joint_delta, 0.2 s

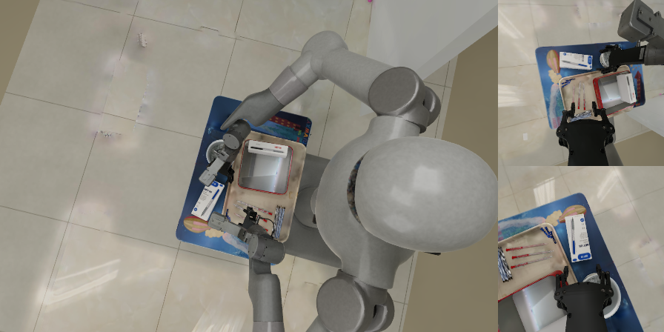R joints 43 28 -85 -74 36 29 19, 396 4 92, 16 49 -86, 95 -30 0, 69. L joints -42 60 91 -130 -110 10 58, 263 127 206, 32 -21 -93, -8 -98 19, 43. Camera 265 95 1348, 3 -12 -99, -96 -27 1

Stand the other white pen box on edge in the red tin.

R515460481559483479534501 L500500500500500500500499
